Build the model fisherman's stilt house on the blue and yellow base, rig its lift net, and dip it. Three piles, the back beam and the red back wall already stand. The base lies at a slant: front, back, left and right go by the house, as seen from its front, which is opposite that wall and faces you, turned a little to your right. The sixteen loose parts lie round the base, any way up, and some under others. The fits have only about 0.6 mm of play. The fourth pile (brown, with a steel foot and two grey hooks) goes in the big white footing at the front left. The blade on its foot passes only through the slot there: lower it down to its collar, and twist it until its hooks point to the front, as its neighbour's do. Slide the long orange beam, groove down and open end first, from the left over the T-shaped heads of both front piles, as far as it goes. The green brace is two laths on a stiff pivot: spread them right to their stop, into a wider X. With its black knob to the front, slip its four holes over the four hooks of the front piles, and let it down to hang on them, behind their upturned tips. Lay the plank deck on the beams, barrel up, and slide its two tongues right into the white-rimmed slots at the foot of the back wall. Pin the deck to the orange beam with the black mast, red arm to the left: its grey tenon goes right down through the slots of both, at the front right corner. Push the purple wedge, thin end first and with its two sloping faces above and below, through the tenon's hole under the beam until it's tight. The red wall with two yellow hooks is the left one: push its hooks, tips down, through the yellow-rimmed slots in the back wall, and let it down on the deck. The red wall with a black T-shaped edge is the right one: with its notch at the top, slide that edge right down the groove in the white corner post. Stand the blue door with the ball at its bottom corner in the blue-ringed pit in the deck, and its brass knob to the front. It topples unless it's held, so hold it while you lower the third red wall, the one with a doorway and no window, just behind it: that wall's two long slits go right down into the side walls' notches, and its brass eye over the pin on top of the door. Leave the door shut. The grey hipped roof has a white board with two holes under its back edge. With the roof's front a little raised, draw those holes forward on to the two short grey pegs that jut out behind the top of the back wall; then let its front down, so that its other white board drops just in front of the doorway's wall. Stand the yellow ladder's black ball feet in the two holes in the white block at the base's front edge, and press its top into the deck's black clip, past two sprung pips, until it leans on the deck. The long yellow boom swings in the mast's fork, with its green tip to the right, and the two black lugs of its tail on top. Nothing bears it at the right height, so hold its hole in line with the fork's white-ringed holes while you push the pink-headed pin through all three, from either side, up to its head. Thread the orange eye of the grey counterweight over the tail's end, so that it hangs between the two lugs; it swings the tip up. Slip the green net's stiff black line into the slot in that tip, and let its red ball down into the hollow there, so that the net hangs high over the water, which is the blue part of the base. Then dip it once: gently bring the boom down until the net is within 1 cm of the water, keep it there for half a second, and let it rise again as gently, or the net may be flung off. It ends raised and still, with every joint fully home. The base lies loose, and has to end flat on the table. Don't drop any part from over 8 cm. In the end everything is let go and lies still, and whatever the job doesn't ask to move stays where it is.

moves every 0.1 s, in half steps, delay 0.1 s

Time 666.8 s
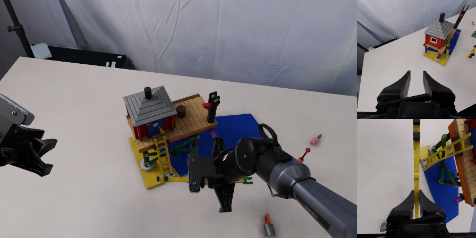C552 R517659322471593522496475597009 L432622330529569566584516447029

R482434548520516525492 L547482504501532504500
R482428552521518527492 L549482504503534506500
R485422557521520529492 L556482505503538506500
R489432546518516525492 L545484503503530504500
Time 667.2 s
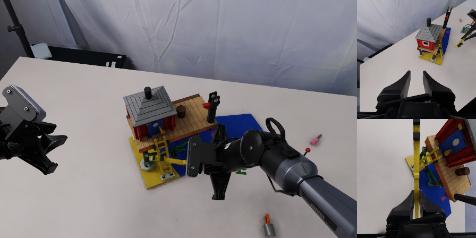C552 R513650329461586533509467594009 L439619332538569562571521433029

R493434544520514523492 L551484502503534504500
R494436539518514521492 L557482503503538506500
R497448531515512516492 L568482505505546507500
R500458522512508510492 L572482504505548507500
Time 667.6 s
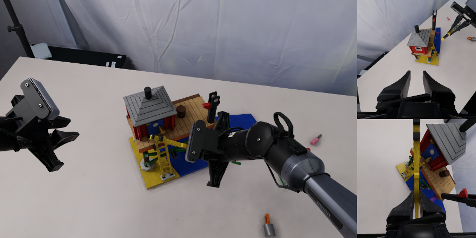C552 R512643336455579542519463591009 L447617333546569556557526422029

R502470512509504507492 L573484502507548505500
R504474510507504505492 L573488502505548505500
R504474510507504505492 L575488500507550505500
R504474510507502503492 L577490499507550505500
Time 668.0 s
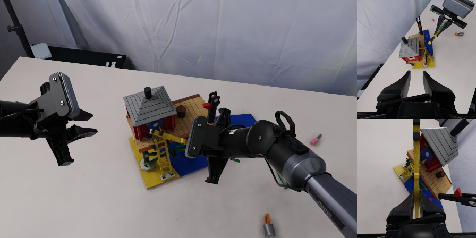C552 R512642337454577544522462590009 L458616335555570545534531411029

R501480508507502503492 L579492497507550503500
R501488504 L581494497507550503500
R500494502 L582498494506550501500
L584502494506550501500
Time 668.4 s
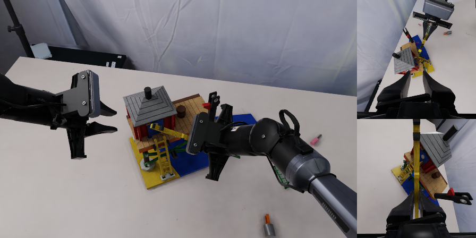C552 R512639338454575547524459588009 L469616336563570533508536407029

L580504493506546499500
L571506490506538497500
L561504488504532497500
L545502489502524498500
